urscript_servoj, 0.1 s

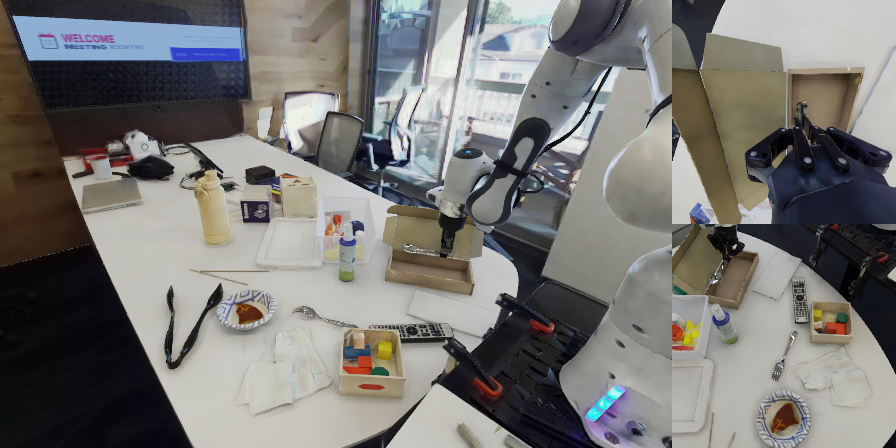R joints -49 47 9 -116 -62 169 -17, 485 -322 82, 12 -18 -98, -54 81 -21, 13. Camera 36 527 642, 67 -59 -46, -65 -76 2
servoj([-0.8478, 0.8273, 0.1573, -2.0325, -1.0836, 2.9567, -0.2959])
rq_move(217)

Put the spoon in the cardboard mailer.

servoj([-0.8324, 0.8491, 0.1437, -2.0161, -1.0849, 2.9641, -0.2889])
rq_move(255)
